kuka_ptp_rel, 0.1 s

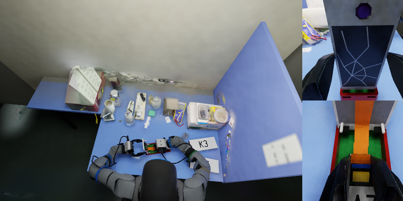R joints -45 -29 56 19 17 2 55, 228 18 20, -17 76 -62, 98 22 1, 23. L joints -30 67 -79 16 -69 -58 -51, 212 88 102, 21 -98 1, -98 -21 -1, 64. Camera 6 42 1026, 50 2 -87, 8 -100 2

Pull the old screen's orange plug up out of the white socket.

R: PTP_REL {A1 -0.67, A2 -1.27, A3 0.07, A4 -4.20, A5 0.02, A6 4.15, A7 -0.68}
R: GRIP(17.6)
L: GRIP(51.8)
